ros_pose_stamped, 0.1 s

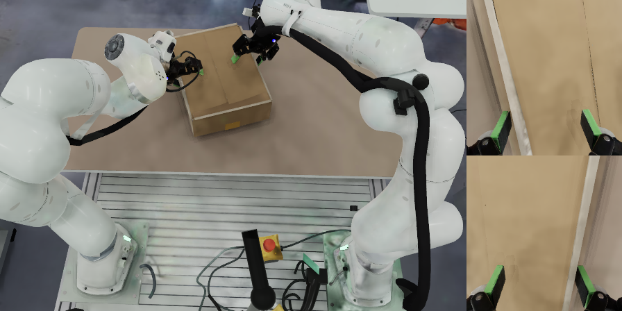R 558 -3 104, -17 51 -84, 28 -80 -54, 87. L 492 167 103, 37 -43 -82, 16 -84 51, 87. Camera -266 0 1111, 44 2 -90, 4 -100 0
right_pose: {position: {x: 0.5580, y: -0.0034, z: 0.1036}, orientation: {x: -0.947, y: -0.158, z: 0.044, w: 0.276}}
right_gripper: {position: 0.0870}
left_pose: {position: {x: 0.4921, y: 0.1667, z: 0.1028}, orientation: {x: 0.947, y: 0.125, z: 0.163, w: 0.249}}
left_gripper: {position: 0.0870}

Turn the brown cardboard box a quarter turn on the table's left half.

right_pose: {position: {x: 0.5388, y: 0.0156, z: 0.1058}, orientation: {x: -0.956, y: -0.075, z: 0.039, w: 0.281}}
left_pose: {position: {x: 0.5022, y: 0.1834, z: 0.1069}, orientation: {x: 0.952, y: 0.047, z: 0.141, w: 0.267}}
